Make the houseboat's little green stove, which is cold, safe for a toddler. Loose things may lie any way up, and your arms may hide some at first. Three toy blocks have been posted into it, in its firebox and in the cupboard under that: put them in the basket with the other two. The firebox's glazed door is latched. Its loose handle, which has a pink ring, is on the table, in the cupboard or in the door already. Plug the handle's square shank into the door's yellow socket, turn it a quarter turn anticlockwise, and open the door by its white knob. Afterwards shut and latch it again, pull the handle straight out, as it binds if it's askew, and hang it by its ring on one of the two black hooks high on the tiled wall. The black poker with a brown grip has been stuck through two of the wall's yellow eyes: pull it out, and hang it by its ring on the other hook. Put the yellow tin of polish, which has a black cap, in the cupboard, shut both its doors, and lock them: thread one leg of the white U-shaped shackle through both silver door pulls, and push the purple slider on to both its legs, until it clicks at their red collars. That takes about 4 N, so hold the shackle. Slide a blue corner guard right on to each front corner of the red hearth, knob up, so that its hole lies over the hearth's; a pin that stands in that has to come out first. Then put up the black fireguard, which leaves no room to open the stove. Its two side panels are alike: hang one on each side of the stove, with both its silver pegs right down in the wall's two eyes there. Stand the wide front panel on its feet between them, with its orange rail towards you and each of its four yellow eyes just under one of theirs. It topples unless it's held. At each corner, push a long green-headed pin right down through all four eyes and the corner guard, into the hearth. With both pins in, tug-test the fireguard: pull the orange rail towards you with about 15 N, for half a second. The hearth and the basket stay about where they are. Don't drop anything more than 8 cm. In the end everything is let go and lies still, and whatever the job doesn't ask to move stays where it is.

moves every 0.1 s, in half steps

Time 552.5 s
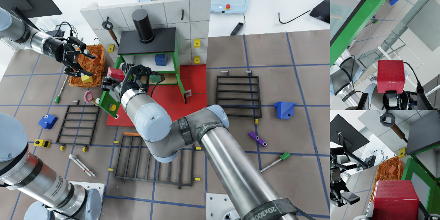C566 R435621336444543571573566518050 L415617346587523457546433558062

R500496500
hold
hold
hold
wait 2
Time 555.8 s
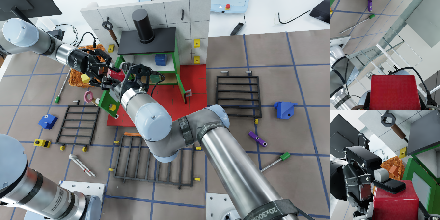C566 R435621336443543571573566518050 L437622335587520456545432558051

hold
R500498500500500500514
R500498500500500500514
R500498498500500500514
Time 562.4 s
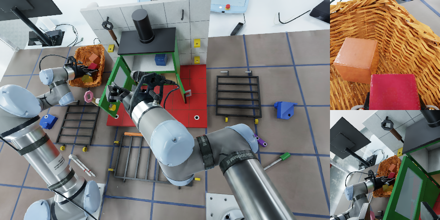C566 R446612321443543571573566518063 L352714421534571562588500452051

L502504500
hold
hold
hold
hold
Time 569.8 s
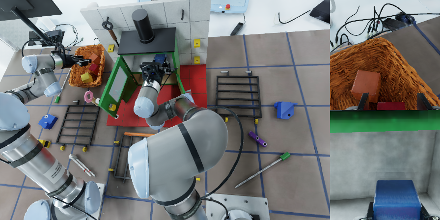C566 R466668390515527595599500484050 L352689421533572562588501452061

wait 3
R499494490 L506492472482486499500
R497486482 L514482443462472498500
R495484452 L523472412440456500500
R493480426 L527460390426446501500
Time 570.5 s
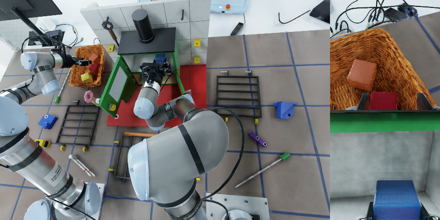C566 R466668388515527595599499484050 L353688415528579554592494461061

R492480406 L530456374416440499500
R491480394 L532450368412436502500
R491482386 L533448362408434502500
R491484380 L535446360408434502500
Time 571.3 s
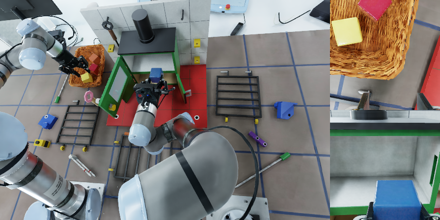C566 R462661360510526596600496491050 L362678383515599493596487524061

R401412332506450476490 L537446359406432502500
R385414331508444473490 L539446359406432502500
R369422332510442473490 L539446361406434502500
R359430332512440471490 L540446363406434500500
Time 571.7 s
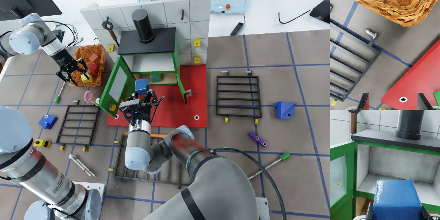C566 R448651340491524597598486513050 L366672366522589460585503553061

R348444337514438471490 L540444365406434500500
R338454342518438469490 L538444365406432500500
R328472348522434469490 L540444367406432500500
R323484355526432468490 L540444369406432500500
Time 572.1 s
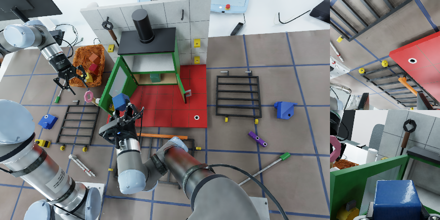C566 R429646321469520593589472536050 L371665350537568437567527569061

R324506371530430468490 L540444369406434500500
R326526385534428466490 L540444369404434500500
R344544412536432470490 L540444371404434500500
R362558435538434472490 L540444371406434500500
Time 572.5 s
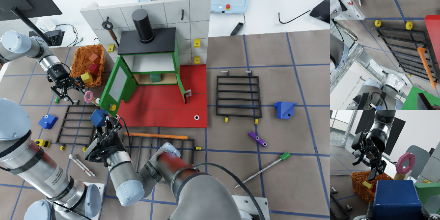C566 R409649307445515582570455555050 L376659334557540428548555568061

R401548458531450480490 L540444377408434500500
R436536474521466487490 L539446381412436500500
R467520488514482493490 L529460412434452500500
R484510493506492496490 L520472441456468501500
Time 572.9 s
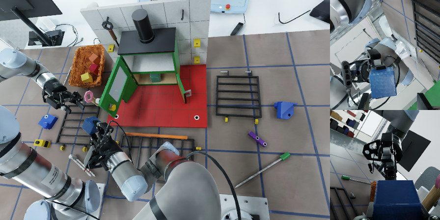C566 R399654303433511573557444561050 L380653320575515435532577555061

R492502499 L512484467476484500500
R496500500 L505492484488492501500
L503494492
L502496496
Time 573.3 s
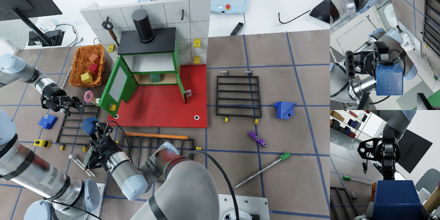C566 R399654303432511573556443561050 L381652317578510438529582550061

hold
hold
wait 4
L525504480502502500500
L552506461502504500500
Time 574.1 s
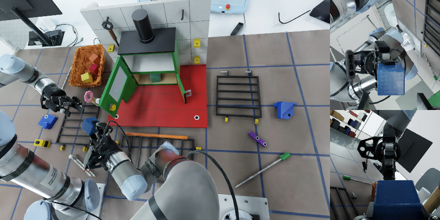C566 R398654303432511573556443561050 L382652316578511438529582550061

L573510445502506500500
L586510434502506500500
L582510437
L578510439
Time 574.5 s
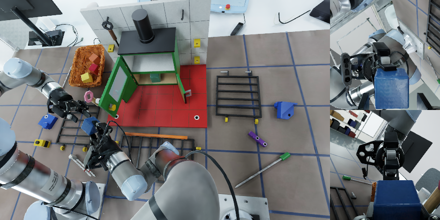C566 R399654303432511573556443561050 L391653309576511437530581550061

L567510446
L559508450
L544506461
L532504472
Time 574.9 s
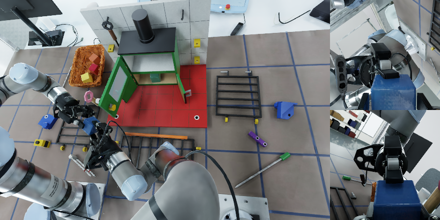C566 R399654303432511573556443561050 L399654303576511436530581550061

L521504483
L511502491
L508502496498502500460
L504502496498502500460
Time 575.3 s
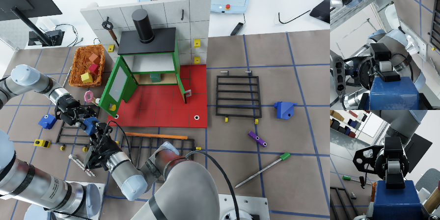C566 R399654303432511573556443561050 L400654302576511436530581550061

L502502498500500500460
L502502498
L500502498500500500460
L500500498500500500460
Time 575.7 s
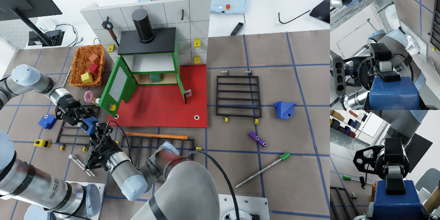C566 R399654303432511573556443561050 L401654302576511436530581550050

L500500500500500500460
hold
R500500500500500502514
R500500500500500502514
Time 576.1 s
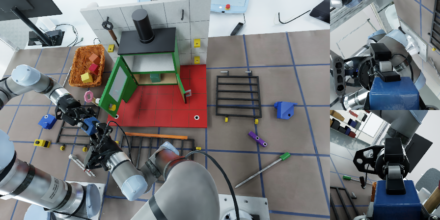C566 R399654303432511573556443561050 L401654302576511436530581550050

R500498500500500502514
R500498500500500500514
R526496470500500500512
R555492442
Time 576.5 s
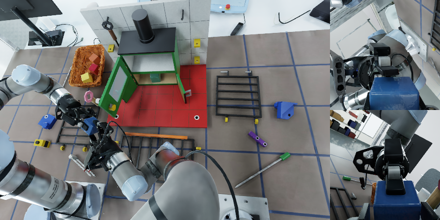C566 R399654302432511573556444561064 L401654302576511436530581550050

R579488415
R596484396
R579486415
R556490440
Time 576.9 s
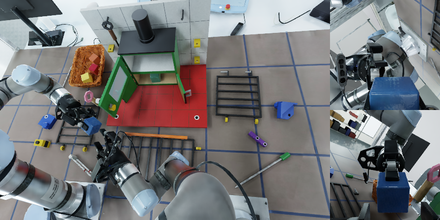C566 R409652292432511573556444561064 L401654302576511436530581550050

R532494466
R517496483
R507498492
R504498496
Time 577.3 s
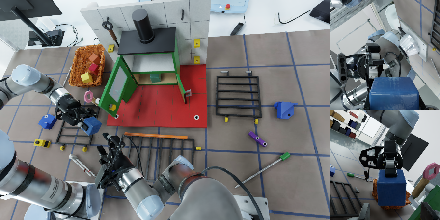C566 R412652288432511573556444561064 L401654302576511436530581550050

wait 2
R496500502
R496502502
R496502502
R498502502
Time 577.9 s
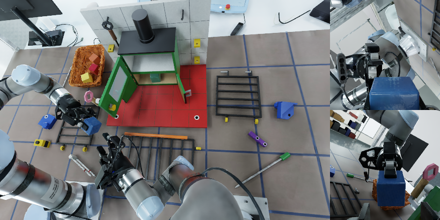C566 R412651288432511573556443561064 L401654302576511436530581550050

R498504502
hold
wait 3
L484510531506502508490
L466520564515502515490
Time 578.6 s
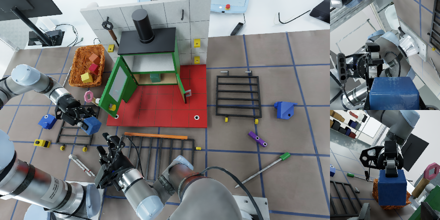C566 R412652288432511573556444561064 L400654303576513436530581551050

L443536610528504526490
L423548645536506534490
L410556670543508539490
L403560684545508543490
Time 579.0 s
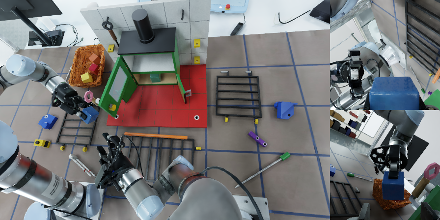C566 R412652288432511573556444561064 L392659318571531437521576561050

L400560693547508545490
L398562695547508545490
L396562697549508545490
L396562699549508545490
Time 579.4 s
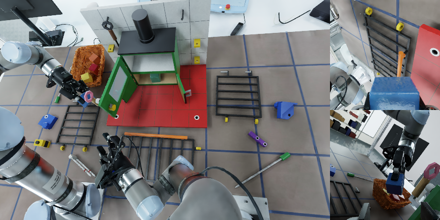C566 R412652288432511573556444561064 L380667341561555443510566575050

L396562699549508545490
L396562701549508547490
L396560701549508547490
L396560701549508547490
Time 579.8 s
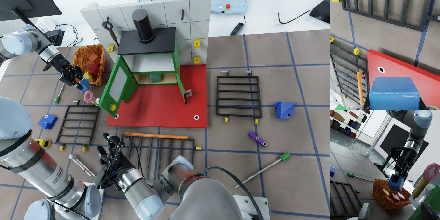C566 R412652288432511573556444561064 L367674365546576455502550587050

L396560701549508545490
L396560701549508545490
L396560701547508545490
L394560701547508545490
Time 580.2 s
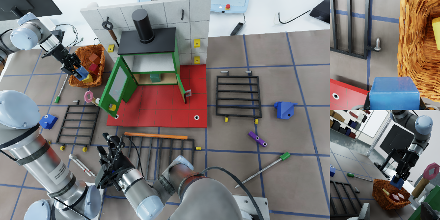C566 R412652288432511573556444561064 L354681389529591471497531595050

L394560701549508545490
L396560701549508547490
L403554684545508543490
L412550670541506540490
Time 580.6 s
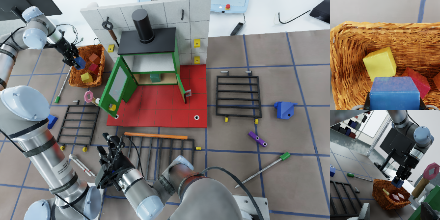C566 R412652288432511573556444561064 L342688413510599490497511599050

L438536622530504528490
L459524579519504519490
L479514543511502509490
L489508521504502506490
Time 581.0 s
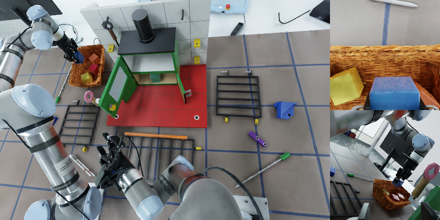C566 R412652288432511573556444561064 L336691425501600499497501600050

L497506510
L498504506
L500504502
hold
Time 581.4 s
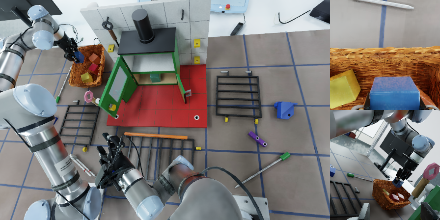C566 R412652288432511573556444561064 L335692426499600500498500600050

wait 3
L502524498
L502548498500498498490
L502574498
L502592498
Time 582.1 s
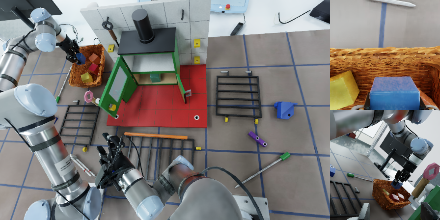C566 R412652288432511573556444561064 L336697426500600500498500600050

L500598498
L500600498
L498586498
L498572498
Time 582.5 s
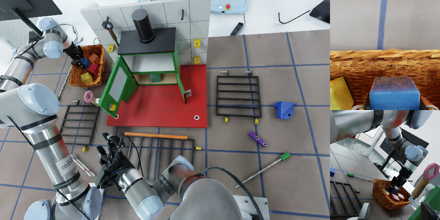C566 R412652288432511573556444561064 L336708426500600500498500600050

L498548500
L498530500
L498516500
L498510500
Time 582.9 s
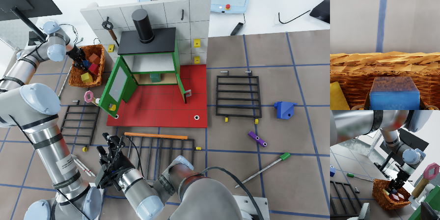C566 R412652288432511573556444561064 L336712426500600500497500600050

L500506498
L500504498
L500500498
hold
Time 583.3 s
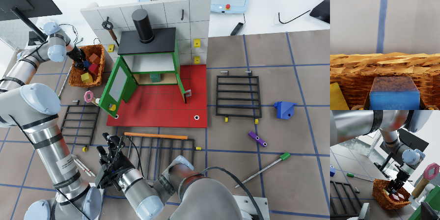C566 R412652288432511573556444561064 L336713425500600500497500600050

hold
hold
hold
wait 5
L500498502500500500514
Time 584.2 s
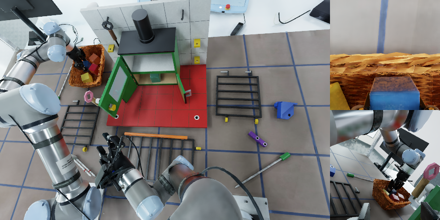C566 R412652288432511573556444561064 L336713425500600500497500600050

L500498502500500500511
L500500502500500500511
L500500502502500500511
L500482502500500500506
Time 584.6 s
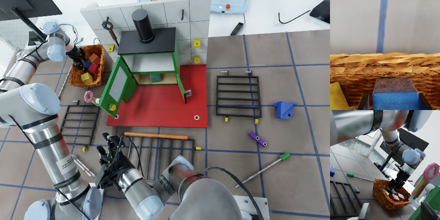C566 R412652288432511573556444561064 L336712426500600500497500600061

L500462500
L500424500
L500390500
L500364500
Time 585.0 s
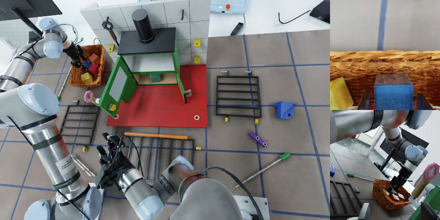C566 R412652288432511573556444561064 L335705426500600500497500600061

L500348500
L500380498
L500416498
L500452498
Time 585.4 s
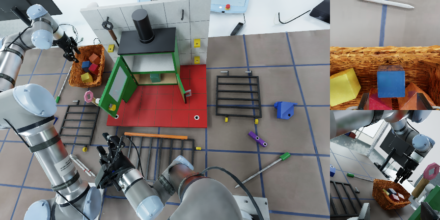C566 R412652288432511573556444561064 L335690426500600500497500600061

L500476498
L500488500
L500494500
hold
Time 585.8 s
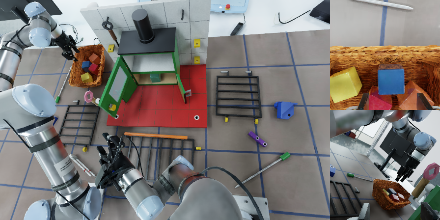C566 R412652288432511573556444561064 L335688426500600500497500600061

hold
hold
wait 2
R536502504491508491500 L517480477500502500500
R572504505483516481500 L533458454500504500500
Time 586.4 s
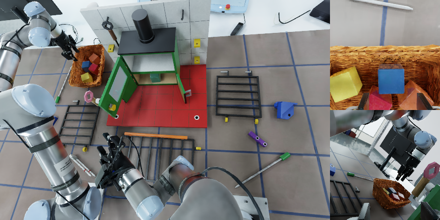C566 R413652289433512573556443561064 L336687425500600500497500600061

R619506511470528472500 L557428420500508500494
R653508512460536464500 L577404393500510500494
R675512513454542463500 L592390374500510500490
R687514512447544461500 L600382362500512500491
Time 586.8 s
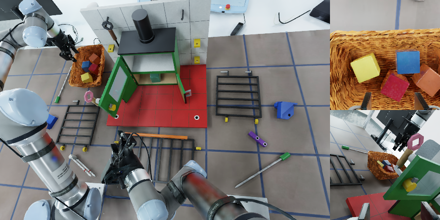C566 R429653291446532578556445562064 L344676414500600500501500600055

R693514510446546463500 L605382355500512500492
R695514508442546468500 L607384351500512500493
R699514508440546470500 L611388347500512500493
R703514505436548472500 L611390345500512500493
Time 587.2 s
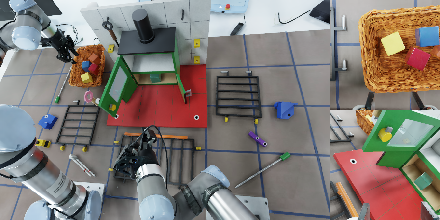C566 R452655293468557575561452563064 L357662396500600500506500600048

R709512507432550476500 L612396343500512500493
R713512505429550480500 L614398341500512500493
R717510504427552485500 L616404338500512500494
R717510502425554489500 L616408336500512500494
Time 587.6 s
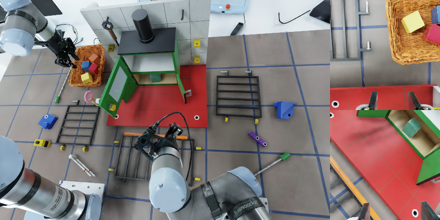C566 R478657295489579560570464562064 L371649378500600501511499599041

R717508502423554493500 L618414334498514500500
R717506502424554497500 L618418332498514500500
R717506502422554503500 L620424330498514500500
R717504502422554507500 L620428330500514500500
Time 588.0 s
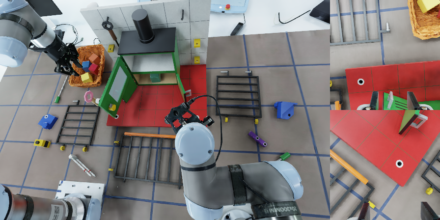C566 R504658296502595532582480553064 L385638358500600500516499599039

R698504502429552510500 L622436328500514500500
R681504503437548514500 L623440328500514500500
R628502500455534511500 L614450339500512500500
R584500501470522508500 L605458351498510500500
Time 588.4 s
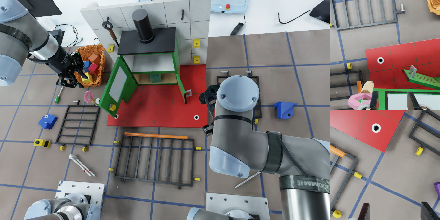C566 R526659296501600505592497539064 L400630338500600501522499598039

R546500499484512505500 L573474393498508500500
R522500501492506502500 L548484429
R510500499 L526494460
R504498500 L513498479
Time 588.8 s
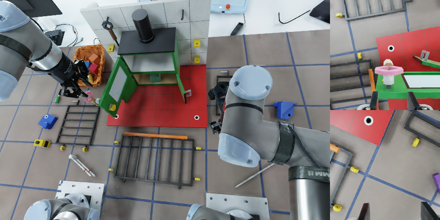C566 R530659296500600500593500536064 L407627327500600500524499597039

L505502490
L504502496
L502504498
hold
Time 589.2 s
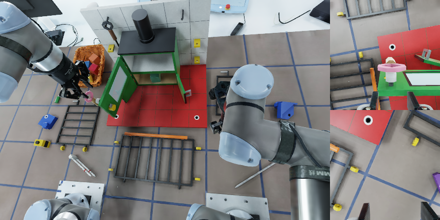C566 R530659296500600500594500535064 L407627326500600500525500597039

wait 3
L498536502
L498572504
L498602504
L498620504
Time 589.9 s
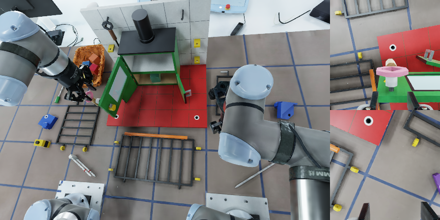C566 R530659296500600500593500536064 L407634327500600500525500597039

L498614502
L498602500
L498576500
L498554500
